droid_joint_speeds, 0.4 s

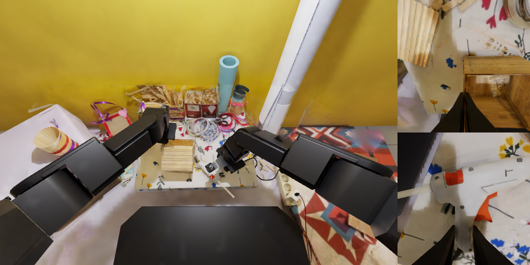R joints -32 13 64 -59 22 63 20, 457 -68 30, -4 14 -99, 87 50 3, 23. L joints 29 -20 -52 69 43 32 -74, 535 170 100, 1 1 -100, -7 -100 -1, 4. Torso joints 248. Base. Camera 217 28 721, 50 1 -87, 0 -100 -1

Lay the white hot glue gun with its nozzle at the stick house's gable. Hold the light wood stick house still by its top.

[-0.02, -0.01, 0.01, 0.04, 0.01, 0.00, -0.02, 1.00, 0.00, 0.00, 0.00, 0.00, 0.00, 0.00, 0.00, 1.00, 0.000, 0.000, 0.000, 0.000]
